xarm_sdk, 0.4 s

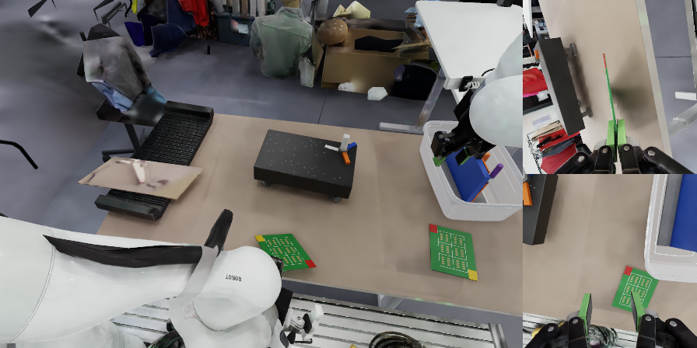R 462 -295 255, 17 4 -99, 25 -97 0, 50. L 224 54 76, 80 -17 -57, -56 11 -82, 6. Camera -113 37 798, 64 11 -76, 17 -99 0
right.set_servo_cartesian([462.1, -294.9, 254.6, 179.9, -9.8, 14.3])
right.set_gripper_position(483)
left.set_servo_cartesian([223.7, 53.6, 75.5, -124.8, -0.5, -101.5])
left.set_gripper_position(55)

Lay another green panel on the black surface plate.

right.set_servo_cartesian([462.1, -294.9, 254.4, 179.9, -9.9, 14.3])
right.set_gripper_position(481)
left.set_servo_cartesian([227.4, 54.6, 120.4, -125.4, 0.0, -101.0])
left.set_gripper_position(3)
